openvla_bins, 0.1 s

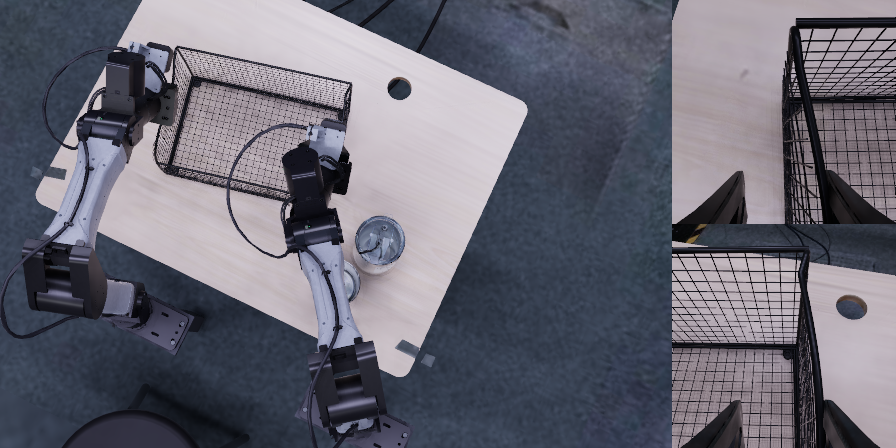R -15 -140 1370, 16 -67 72, 98 20 -3, 41. L -311 -241 1399, 14 -41 90, 97 22 -5, 41. Camera 1496, 0 -16 -99

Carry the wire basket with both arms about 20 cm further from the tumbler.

128 128 127 128 128 128 104 128 128 128 128 128 128 103
